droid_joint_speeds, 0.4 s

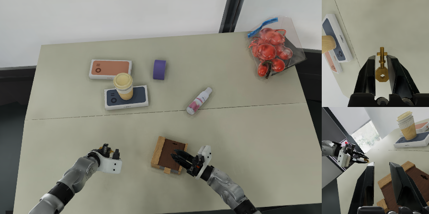R joints -24 -54 34 -11 84 7 23, 308 -33 148, 52 85 5, 74 -42 -52, 20. L joints -80 90 -94 -13 -11 5 -25, 328 204 81, 54 -23 -81, -78 22 -59, 14. Camera 48 -8 1058, 43 3 -90, 3 -100 -2

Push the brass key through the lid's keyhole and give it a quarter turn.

[0.00, 0.00, 0.00, 0.00, 0.00, 0.00, 0.00, 0.76, 0.17, -0.07, 0.30, -0.10, 0.63, -0.21, -0.14, 1.00]
